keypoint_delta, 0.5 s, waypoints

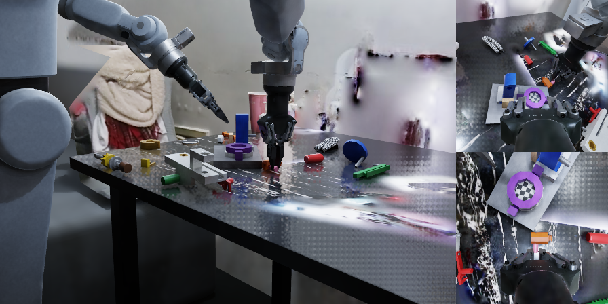R 109 287 1149, -3 100 2, 86 2 52, 11. L -7 193 1260, 68 70 -23, -7 -25 -97, 47. Camera 304, 0 22 98, 100 0 0

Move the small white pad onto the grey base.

R501503497510500504491500492 L487496554496505501501500511
